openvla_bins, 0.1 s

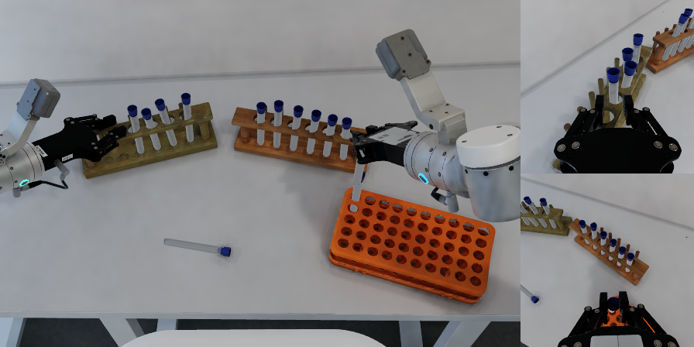R 141 -51 808, -32 -20 93, 90 -38 23, 14. L -238 -76 985, 71 -38 59, 68 60 -43, 23. Camera 878, -3 -56 -83

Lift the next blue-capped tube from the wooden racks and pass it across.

129 135 138 128 128 128 0 133 126 132 128 128 128 83
